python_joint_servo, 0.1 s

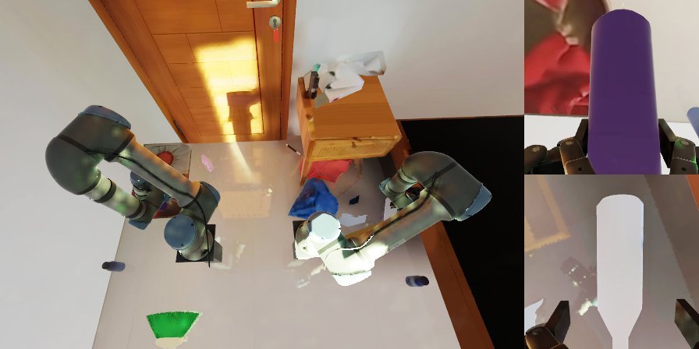R joints -152 -153 -101 -9 97 -41, 195 -853 148, 16 -6 -99, -37 -93 -1, 88. L joints -25 -127 -148 22 101 151, 242 583 312, -5 35 -94, -100 -9 2, 59. Camera -196 -46 1429, 46 0 -89, -4 -100 -2
right.servo_j([-2.655, -2.664, -1.770, -0.153, 1.690, -0.720])
right.gripper.move(0.088)
left.servo_j([-0.437, -2.210, -2.586, 0.385, 1.756, 2.629])
left.gripper.move(0.059)

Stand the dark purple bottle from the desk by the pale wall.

left.servo_j([-0.279, -2.461, -2.537, 0.723, 1.732, 2.812])
left.gripper.move(0.020)
